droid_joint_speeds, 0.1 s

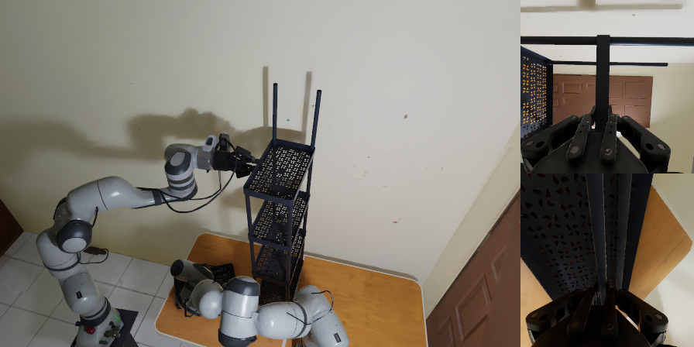R joints -58 -52 127 -115 18 141 -46, 285 36 39, 43 -22 -87, 87 37 34, 16. L joints -44 2 -13 -86 -86 144 -5, 337 -201 771, -4 -100 0, 0 0 100, 28. Camera -585 -351 1545, 74 12 -66, 15 -99 -1

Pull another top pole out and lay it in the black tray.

[-0.02, -0.02, 0.01, 0.01, 0.01, 0.01, 0.00, 1.00, 0.00, 0.00, 0.00, 0.00, 0.00, 0.00, 0.00, 1.00]
